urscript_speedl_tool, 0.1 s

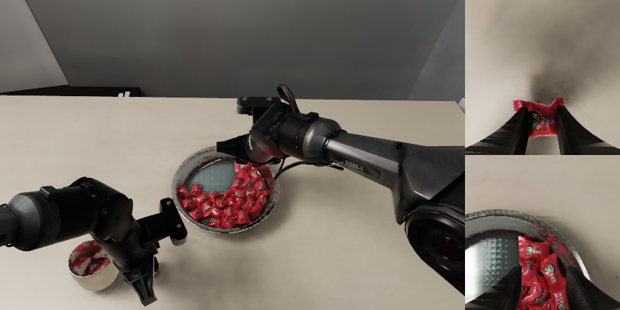R 50 490 434, -6 85 52, 100 6 3, 37. L -150 552 214, 6 100 4, 45 1 -89, 23. Camera 581, 1 75 66, 100 -1 0

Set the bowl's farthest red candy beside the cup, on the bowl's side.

speedl(in_tool([-0.013, -0.019, 0.041, -0.06, -0.02, -0.03]), a=5) # right
rq_move(164) # right
speedl(in_tool([-0.002, -0.001, 0.015, 0.00, 0.00, 0.00]), a=5) # left
rq_move(255) # left
